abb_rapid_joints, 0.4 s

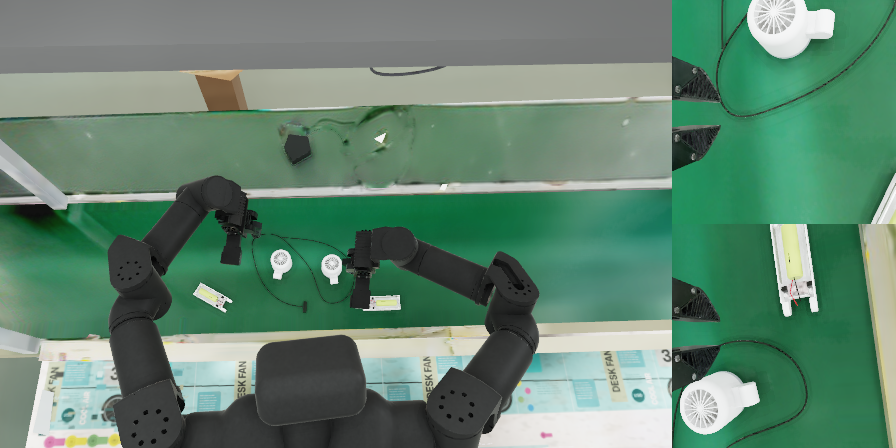R joints -63 -43 84 -98 39 -22 73, 416 -122 56, 12 -1 -99, 13 99 0, 23. L joints -75 25 -84 -52 -60 -61 -41, 535 181 54, 12 -2 -99, 13 99 0, 23. Camera 25 -32 1353, 38 -3 -92, -3 -100 1
T_ROB_R: MoveAbsJ [-62.7,-43.3,84.5,-98.1,38.6,-22.2,72.8], vmax, fine, tool0;
T_ROB_R: g_MoveTo 22.7;
T_ROB_L: MoveAbsJ [-74.9,25.2,-84.4,-51.9,-60.4,-61.2,-41.3], vmax, fine, tool0;
T_ROB_L: g_MoveTo 23.0;

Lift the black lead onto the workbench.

T_ROB_R: MoveAbsJ [-63.3,-42.5,84.9,-97.6,39.3,-23.1,72.4], vmax, fine, tool0;
T_ROB_R: g_MoveTo 21.6;
T_ROB_L: MoveAbsJ [-75.7,24.4,-85.1,-50.9,-61.9,-61.8,-39.3], vmax, fine, tool0;
T_ROB_L: g_MoveTo 21.9;
